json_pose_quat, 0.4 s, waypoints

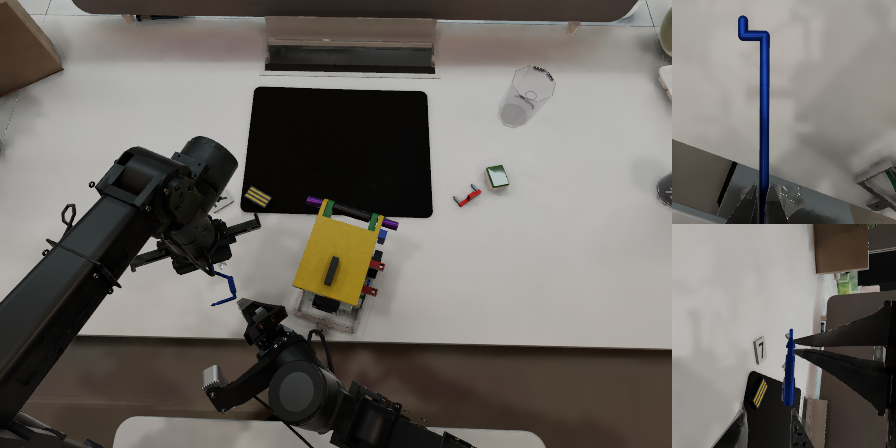R 240 123 148, 66 67 -34, 35 12 93, 23. L 310 189 137, -3 5 -100, 38 -92 -6, 4. Camera 143 -4 756, 35 1 -94, 4 -100 0
{"right": {"position": [0.240, 0.123, 0.148], "rotation": [0.172, 0.371, 0.730, 0.548], "gripper": 0.023}, "left": {"position": [0.310, 0.189, 0.137], "rotation": [0.029, -0.980, -0.195, 0.011], "gripper": 0.004}}

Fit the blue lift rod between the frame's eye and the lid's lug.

{"right": {"position": [0.246, 0.125, 0.154], "rotation": [0.178, 0.374, 0.718, 0.559], "gripper": 0.024}, "left": {"position": [0.310, 0.189, 0.138], "rotation": [0.029, -0.980, -0.195, 0.009], "gripper": 0.000}}
